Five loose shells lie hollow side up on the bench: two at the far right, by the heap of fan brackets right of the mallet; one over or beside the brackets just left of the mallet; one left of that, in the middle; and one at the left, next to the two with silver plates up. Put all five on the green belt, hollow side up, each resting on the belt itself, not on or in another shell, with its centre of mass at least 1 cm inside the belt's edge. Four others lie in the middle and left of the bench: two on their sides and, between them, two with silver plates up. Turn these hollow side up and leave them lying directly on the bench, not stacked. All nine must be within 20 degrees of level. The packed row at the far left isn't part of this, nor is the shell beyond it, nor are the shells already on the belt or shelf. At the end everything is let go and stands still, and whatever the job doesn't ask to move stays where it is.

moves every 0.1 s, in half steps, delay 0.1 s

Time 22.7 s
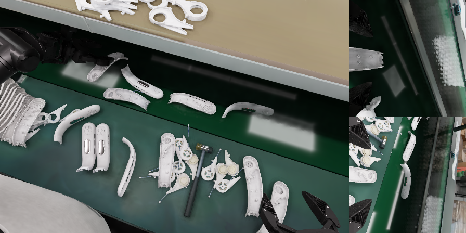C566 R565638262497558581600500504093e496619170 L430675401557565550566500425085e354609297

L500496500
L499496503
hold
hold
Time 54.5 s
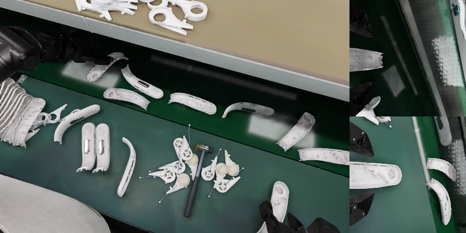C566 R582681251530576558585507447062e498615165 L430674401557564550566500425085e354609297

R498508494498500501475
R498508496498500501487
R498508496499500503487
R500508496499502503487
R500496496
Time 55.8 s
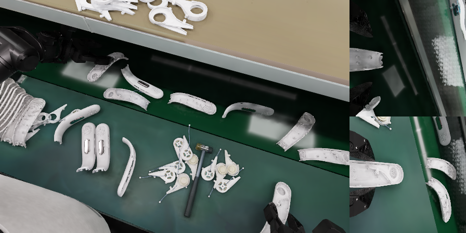C566 R581676250529577557584508446050e501612162 L430674401557564550566500425085e354609297

R504474505e514484486
R503470501
R503476501
R502474504
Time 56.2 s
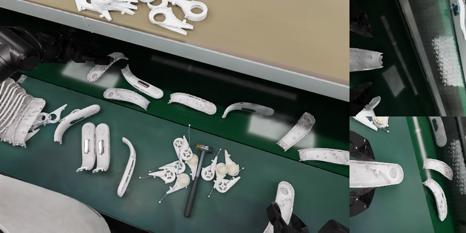C566 R581672250529577557584508446050e503610160 L430674401557564550566500425085e354609297

R501470502
R502474504e511486489
R504484505e511486489
R501494502
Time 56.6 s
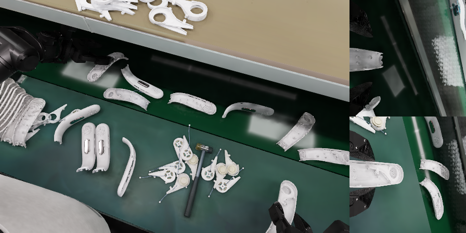C566 R581668250529577557584508446050e504609159 L430674401557564550566500425085e354609297

R503496501
R501496502
R501496502
R501496502
R501496502
R501498502
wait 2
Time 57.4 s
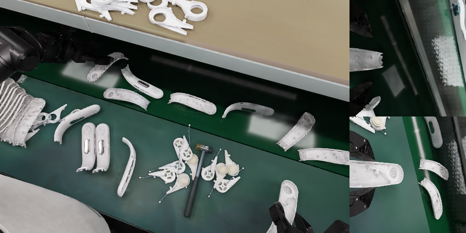C566 R582668250530576557584507447050e505608159 L430674401557564550566500425085e354609297

hold
R498500512502498499490e503502503
R497504545509492501490e510514515
R490510588519484505490e521530535
R481514629527476508490e529544555
R468512660531468507490e538550573
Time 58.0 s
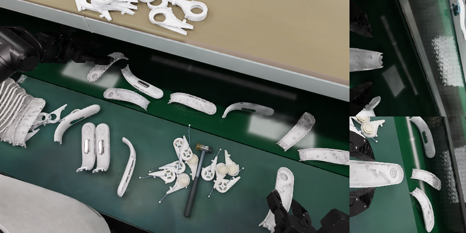C566 R580667262524571567589513455050e507611164 L430674401557564550566500425085e354609297

R449506687535458505490e545552590
R426500701534448504490e551548604
R404494701530438499490e558542617
R384488687523430493490e559530625
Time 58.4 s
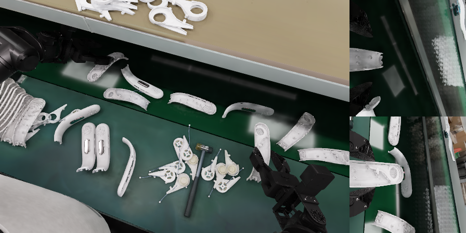C566 R568666299497553585598520491050e516620181 L430674401557564550566500425085e354609297

R370490663516422487490e561516629
R365496630511418480490e561502629
R377510591503416475490e557488624
R397526550494418470490e554476616
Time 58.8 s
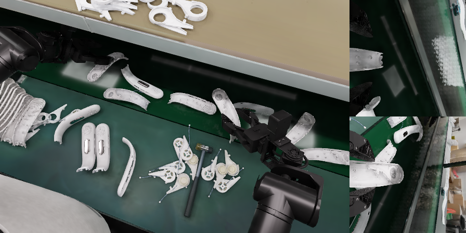C566 R542664328455547576588507547050e528623205 L430674401557564550566500425085e354609297

R430534518486424467490e549468605
R461538490482432466490e543462590
R490536476481442469490e535462576
R512532467480454472490e529464560
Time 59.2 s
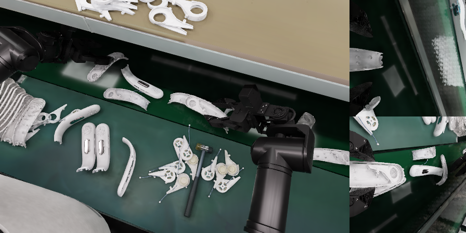C566 R528671330436565541551496586050e537617224 L430674401557564550566500425085e354609297

R520524470482468477490e522472543
R518514482488482487490e512482525
R510508492494494496490e505492511
R505506496
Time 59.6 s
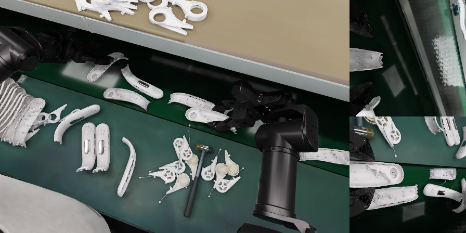C566 R531674325439576522532499595050e541612232 L430674401557564550566500425085e354609297

R503506497
R503504497
R503504497
R504504498
R501504497
hold
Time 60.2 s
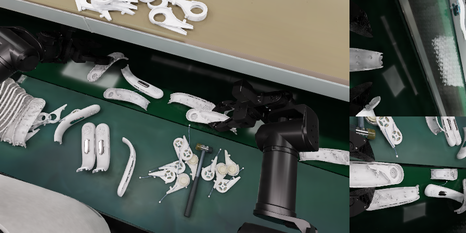C566 R531675325439576521532500595050e541612232 L430674401557564550566500425085e354609297

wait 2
R500512500
R500524500
R498530501
R497528503
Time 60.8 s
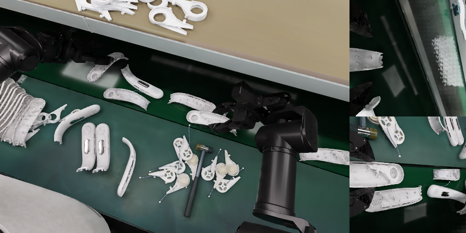C566 R531678324439577521532500595050e540612233 L430674401557564550566500425085e354609297

R499528503
R499526503
R499518503e505494507
R497512503e506492504
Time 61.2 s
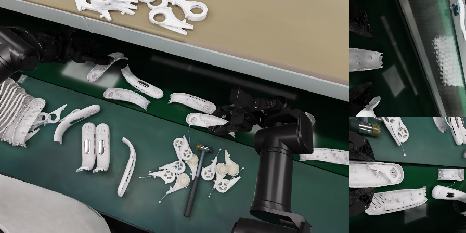C566 R531683325439576521532500595050e540612235 L430674401557564550566500425085e354609297

R503512501
R503508501500500500516
R501502502500500500516
R499500503502500499514
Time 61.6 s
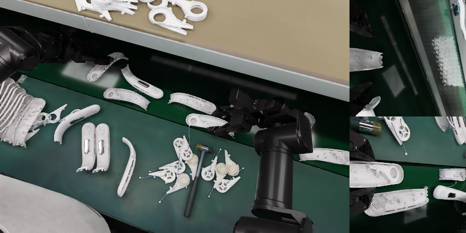C566 R531685325439576521532500595055e540612235 L430674401557564550566500425085e354609297

R499500503502500499506
hold
R497498503
R497498503
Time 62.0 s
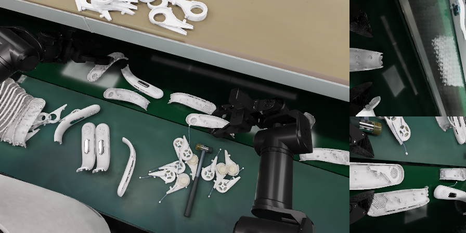C566 R531685325439577521532500595065e540612235 L430674401557564550566500425085e354609297

R498498501
R498486501
R500474500
R503468501
R502470499
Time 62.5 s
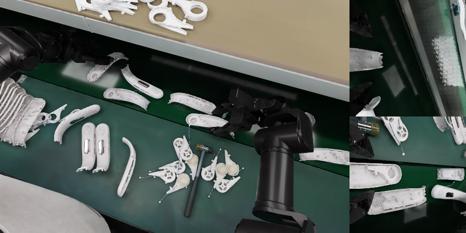C566 R531681325439577521532500595065e541611234 L430674401557564550566500425085e354609297

R500468500500500500520
R500468500500500500520
R502480499500500500516
R501492497500500500506e509492496
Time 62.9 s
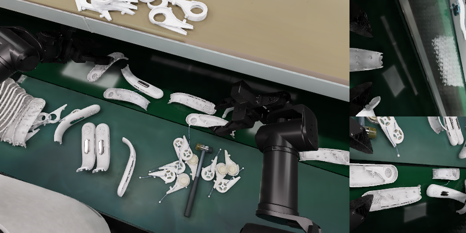C566 R531676325439577521532499595081e542611232 L430674401557564550566500425085e354609297

hold
hold
hold
hold
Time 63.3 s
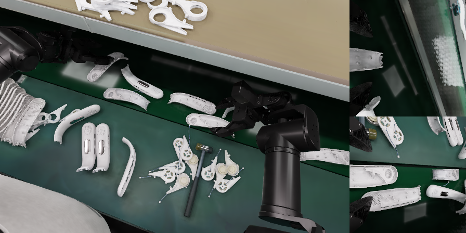C566 R531676325439577521532500595085e543610231 L430674401557564550566500425085e354609297

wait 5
L523498488502508499500e503500501
L585490455504530500500e514500507
L660482400507560501500e529498518
L713476340510586503500e541496527
L714486288510604509500e549494530
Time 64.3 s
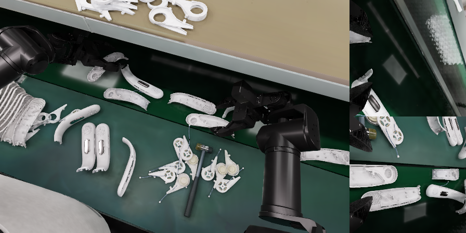C566 R531676325439577521532500595085e543610231 L450672388569564534542504409085e358609299

L679500250510612513500e552490533
L625512244508608519500e549488530
L565524266509596522500e541486527
L524522320508576520500e532488521
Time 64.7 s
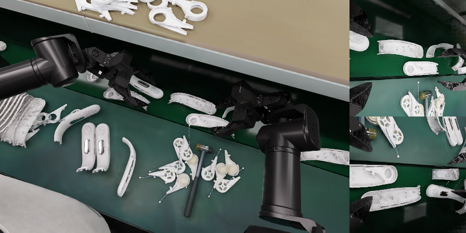C566 R531676325439577521532500595085e543610231 L481673340569571484468510406085e366607305

L501518390506548515500e520492513
L500508457503520507500e511496506
L500502489
hold
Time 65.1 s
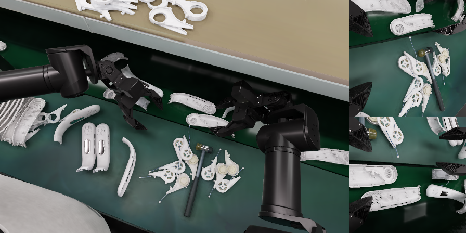C566 R531676325439577521532500595085e543610231 L483675321555577468441509420085e370606307

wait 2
L501496476503512501500e503498503
L496488422510546503500e512488513
L478486360519584510500e522478523
L440494337526606517500e531470528
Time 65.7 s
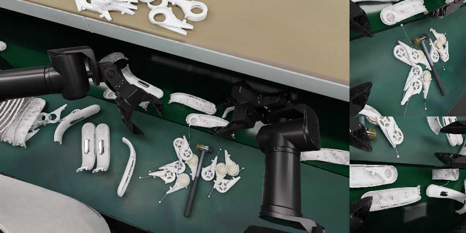C566 R531676325439577521532500595085e543610231 L481674311545580461425511435085e372604309

L405506355529610525500e529466529
L390514404528594527500e525468524
L420510452520562518500e516478517
L465504484509526507500e505490507
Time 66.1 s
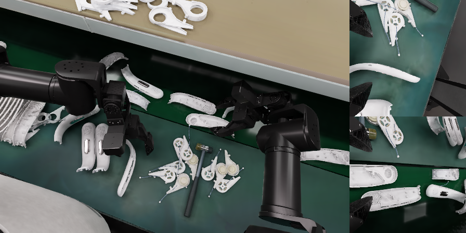C566 R531676325439577521532500595085e543610231 L462675286500592462400501504085e377598314

L492500497
hold
hold
hold
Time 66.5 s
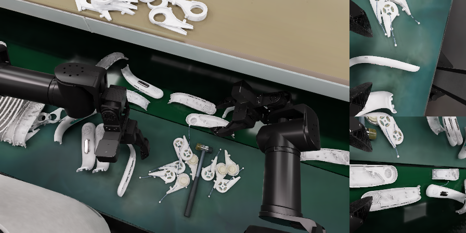C566 R531676325439577521532500595085e543610231 L461675286498593463400501506085e377597314

hold
L502502504500496500460
L500506506500492500460
L501508508500490500463
L501508508498490501482
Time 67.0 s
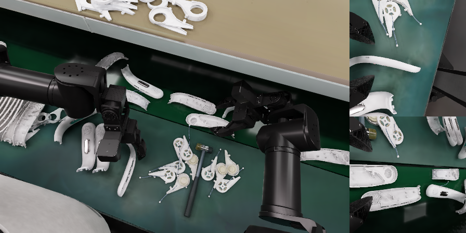C566 R531676325439577521532500595085e543610231 L461676287499593463400500502048e377598314

L504506509500490500494
L502506510500488500500
L500512506499494498500
L501518502
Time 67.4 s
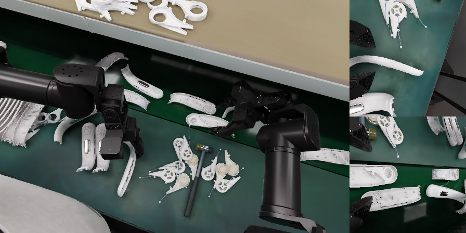C566 R531676325439577521532500595085e543610231 L461678288501593463400500497043e376598314

L501522502
L499524498
L499524498
L499524498
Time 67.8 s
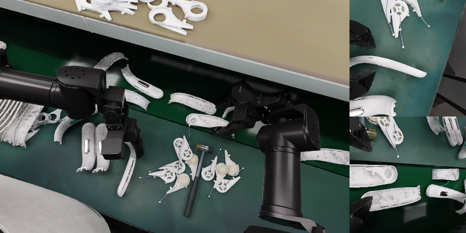C566 R531676325439577521532500595085e543610231 L461681288502593463400500496043e376599313

L499518498
L499514498
L488508498500500500479
L478504498500500500479
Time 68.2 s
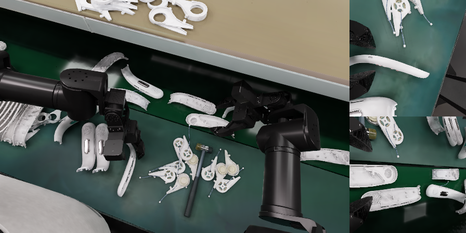C566 R531676325439577521532500595085e543610231 L461684288502593463400500496041e376600312

L481502497498498501462
L493502499498498501472
L499500498500500500484
L499500498500500500491
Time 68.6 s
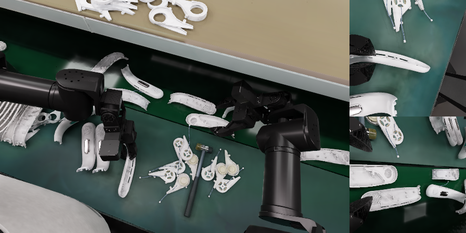C566 R531676325439577521532500595085e543610231 L458685288501593463400500496010e374600312

L499500498500500500491
L499502498500500500491
L499490498
L499476498
L501468502
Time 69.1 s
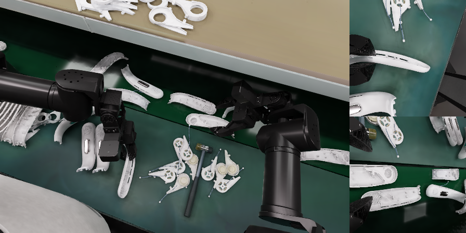C566 R531676325439577521532500595085e543610231 L458684288501593463400500496010e374600312

L504466505
L502468506
L503466503
L502466504
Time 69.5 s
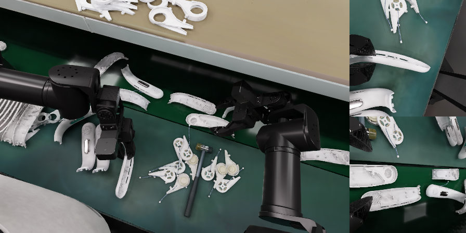C566 R531676325439577521532500595085e543610231 L458678288501593463400499496010e373598313

L503466503
L502468504
L503468503
L503480503
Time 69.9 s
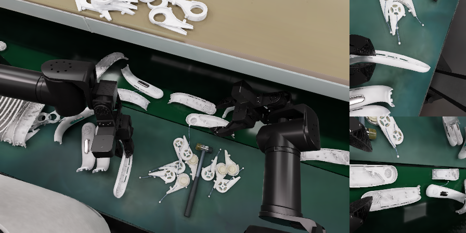C566 R531676325439577521532500595085e543610231 L458671288501593463400499496010e372596314

L503490503
L502496504
L502496504
L502498504
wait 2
L505500502498498496491e497502497
L522506502500494489491e492512490
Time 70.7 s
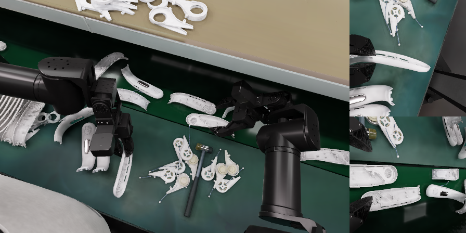C566 R531676325439577521532500595085e543610231 L458670288502593463400500496010e371596314

L542514502500488478491e485526480
L560516504502484467491e476540469
L569516515503478460491e467548457
L570514523503474455491e461552447
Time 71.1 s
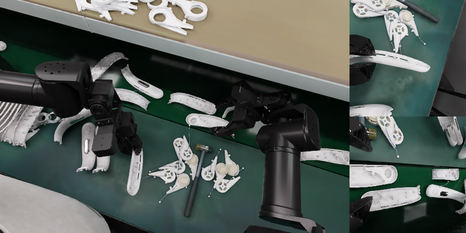C566 R531676325439577521532500595085e543610231 L468672290522591466403519487010e368601310

L564514535505470453491e455552438
L550512549509466453491e449550428
L529512562512464456491e444546421
L508510563515466457491e443538417
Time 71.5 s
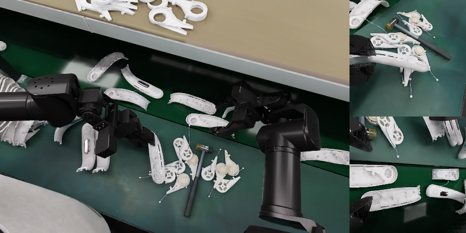C566 R531676325439577521532500595085e543610231 L482674301562577484423556469010e357611296

L484510567517468461491e440528416
L461512563520470468491e440518416
L445512557522472474491e444508419
L439510540521478476491e448500424
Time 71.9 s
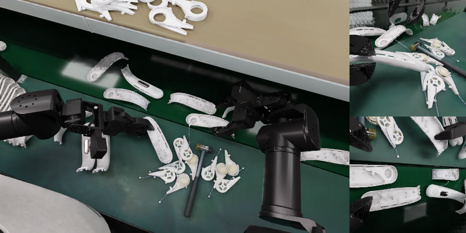C566 R531676325439577521532500595085e543610231 L479674314579561506444576466010e348616282

L436510528520484481491e453494433
L435510520518488486491e460490443
L442508511514492492491e466488453
L457506505510494494491e475490465
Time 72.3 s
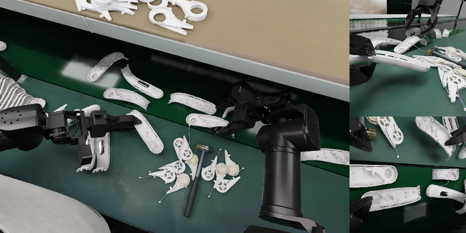C566 R531676325439577521532500595085e543610231 L465675320585547524459587474010e338615269

L474502500507496495491e485494480
L488504496e494498491
hold
hold
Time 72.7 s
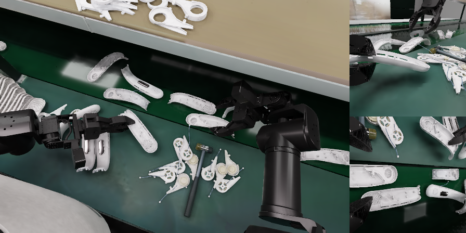C566 R531676325439577521532500595085e543610231 L462676320585545527461589475010e336614266

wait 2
L502510499
L502520499
L501526497
L501526497
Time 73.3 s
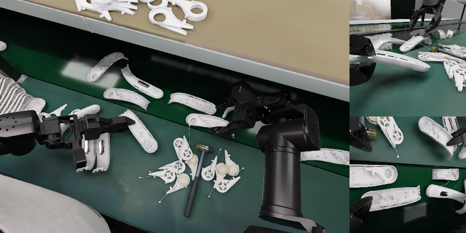C566 R531676325439577521532500595085e543610231 L462678320585545527461589476010e337614266

L501522497
L501516497
L504508498498500501531
L504502498500500500531
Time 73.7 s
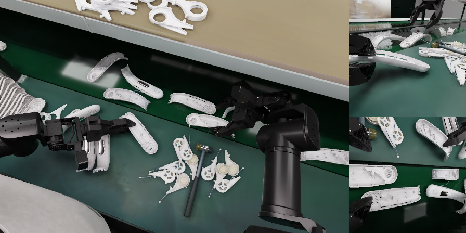C566 R531676325439577521532500595085e543610231 L462681320585545527461589476012e338615265

L504500498500502500526
L501502497500502500510
hold
hold
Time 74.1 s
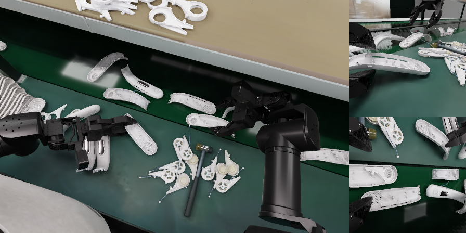C566 R531676325439577521532500595085e543610231 L462681320585545527461589476039e338615266

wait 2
L492496497
L483492494
L477490492
L476490495
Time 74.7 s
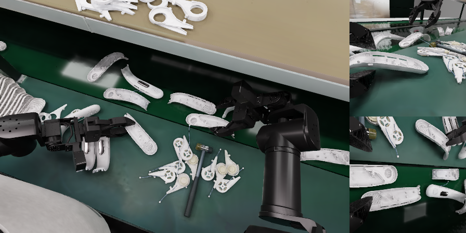C566 R531676325439577521532500595085e543610231 L460681319585545526461589476039e336614266

L476490495
L476490495
L476490495
L479490496
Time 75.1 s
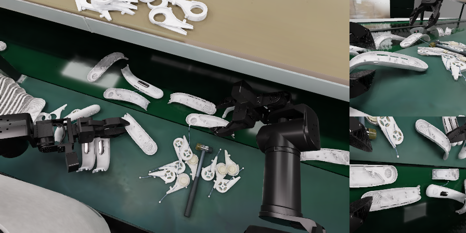C566 R531676325439577521532500595085e543610231 L455679317586545526461589476039e332610265

L486494497
L491488499500498500540
L494480500500498500540
L493476499500500500537
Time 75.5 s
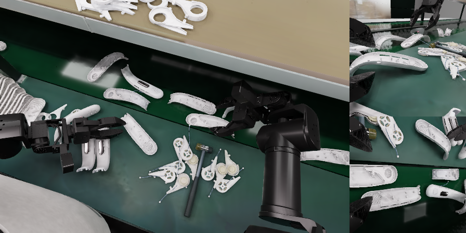C566 R531676325439577521532500595085e543610231 L453677317585545527461589476057e330608265

L493476499500500500519
L493476499500500500508
L493476499
L491476499
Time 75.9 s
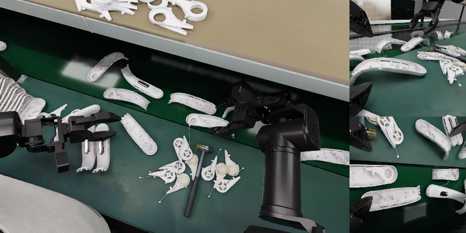C566 R531676325439577521532500595085e543610231 L452673316586545526461589475085e327605265

L491476499
L496486500
L498496501
hold
